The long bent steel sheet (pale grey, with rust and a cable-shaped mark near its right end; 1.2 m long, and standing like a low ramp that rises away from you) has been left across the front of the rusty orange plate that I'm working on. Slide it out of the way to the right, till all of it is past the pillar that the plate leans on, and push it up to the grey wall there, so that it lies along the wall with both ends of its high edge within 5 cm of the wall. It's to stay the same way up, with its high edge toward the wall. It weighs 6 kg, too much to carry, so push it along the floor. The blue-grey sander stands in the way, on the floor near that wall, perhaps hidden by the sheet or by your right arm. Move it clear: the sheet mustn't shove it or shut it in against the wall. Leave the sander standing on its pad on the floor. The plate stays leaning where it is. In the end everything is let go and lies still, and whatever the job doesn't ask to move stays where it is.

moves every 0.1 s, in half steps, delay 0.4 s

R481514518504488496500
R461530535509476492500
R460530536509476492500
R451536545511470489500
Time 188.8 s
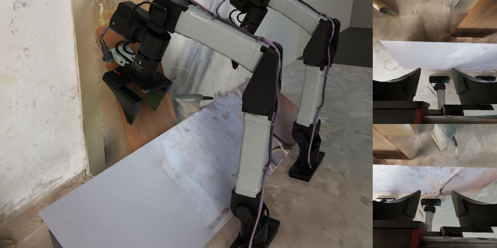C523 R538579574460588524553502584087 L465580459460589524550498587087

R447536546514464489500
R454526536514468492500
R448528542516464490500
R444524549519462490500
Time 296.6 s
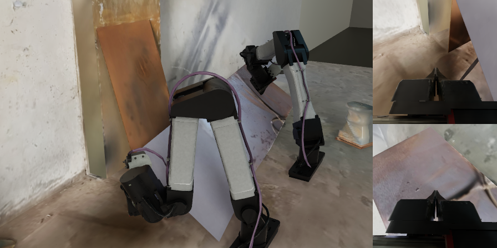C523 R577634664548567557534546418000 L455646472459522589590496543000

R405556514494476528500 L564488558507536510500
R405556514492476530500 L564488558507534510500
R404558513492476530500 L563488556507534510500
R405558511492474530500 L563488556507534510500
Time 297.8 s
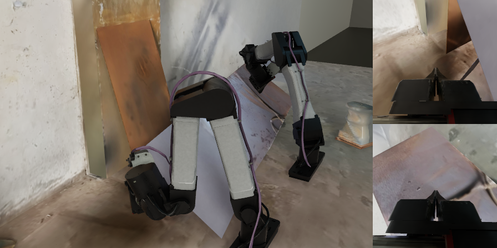C523 R577633668547566558535547419000 L457646475459522588590496543000

R445548501491486517500 L532492530503518509500
R458544499493488513500 L524492522503514509500
R459542501493490513500 L524494522503512509500
R467538498493492510500 L517494517501508507500
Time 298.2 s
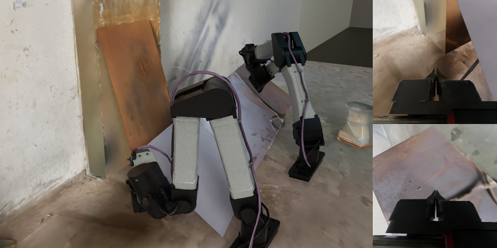C523 R576633669546566559535547419000 L457646475458522588590496544000

R476536498493494507500 L511494511501506507500
R482532495494494506500 L507496507501504507500
R487530496493496504500 L503496506501502507500
R493528496494498503500 L500496503500498508500
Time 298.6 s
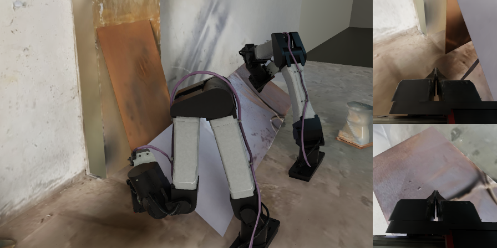C523 R576633669546566559535547419000 L457646475458522588590496544000

R497526494493500501500 L496496499498496507500
R503522494494500500500 L493496496498494507500
R504520496 L492496494498494507500
R501520496 L492498494500494506500
R497520497 L492496494498494507500
R496520496 L492496494498494507500
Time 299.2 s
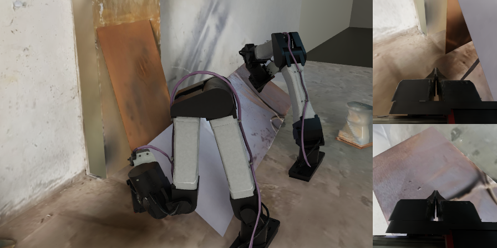C523 R576633669546566559535547419000 L457646475458522588590496544000

R496520496 L492496494498494507500
R496520496 L492496494500494506500
R496520496 L492496494500494506500
R496520496 L492496494500494506500
R496520496 L492496494500496506500
R499520496 L493496496500496506500
R499520496 L492496497500496506500
R499518496 L493496496500496506500
R497518494 L493496496500496506500
